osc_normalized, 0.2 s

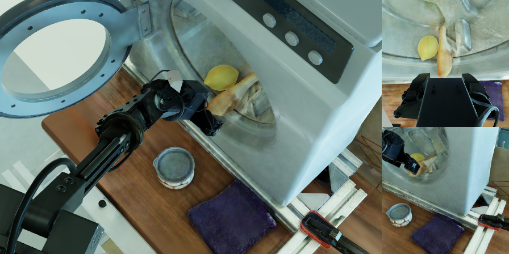R 297 101 159, 61 -2 -79, -2 -100 1, 51. Camera 27 -174 895, 29 32 -90, 75 -67 0

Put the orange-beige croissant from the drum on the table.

[0.067, 0.021, -0.083, -0.002, 0.001, -0.002, -1.00]
